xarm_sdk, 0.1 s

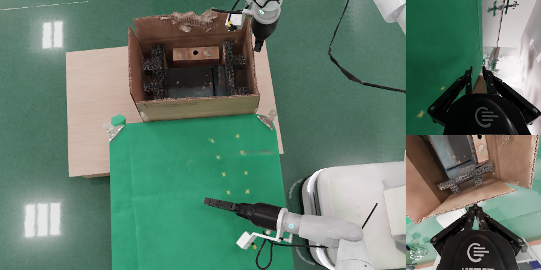R 278 -510 175, -5 -4 -100, -33 -94 5, 0. L 468 -25 91, 86 -30 -41, 38 -14 91, 29. Camera 497 59 1327, -2 -24 -97, -100 6 0
right.set_servo_cartesian([278.4, -509.6, 175.5, 177.1, 1.7, -19.1])
right.set_gripper_position(0)
left.set_servo_cartesian([468.3, -25.4, 90.6, 114.0, 0.0, 70.6])
left.set_gripper_position(252)

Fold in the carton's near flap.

right.set_servo_cartesian([306.9, -508.5, 169.3, 176.8, 0.7, -18.6])
left.set_servo_cartesian([468.5, -25.4, 90.8, 114.0, 0.0, 70.5])
left.set_gripper_position(257)
